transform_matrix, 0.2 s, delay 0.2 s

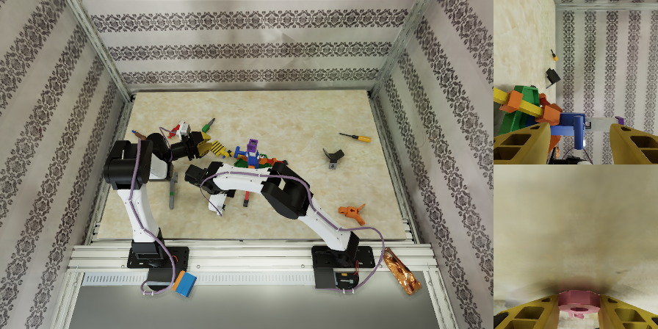R 269 86 17, 44 -14 -89, 30 95 0, 27. L 381 151 139, 32 -95 0, 0 0 100, 43. Camera -173 -11 966, 49 2 -87, 0 -100 -2
right matrix: -0.849 0.301 0.435 0.269 0.267 0.954 -0.138 0.086 -0.457 0.000 -0.890 0.017; gripper: 0.027
left matrix: 0.947 0.003 0.322 0.381 0.322 -0.003 -0.947 0.151 -0.002 1.000 -0.004 0.139; gripper: 0.043

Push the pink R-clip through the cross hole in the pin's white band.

right matrix: -0.848 0.301 0.436 0.268 0.268 0.954 -0.136 0.086 -0.457 0.001 -0.890 0.047; gripper: 0.000
left gripper: 0.044
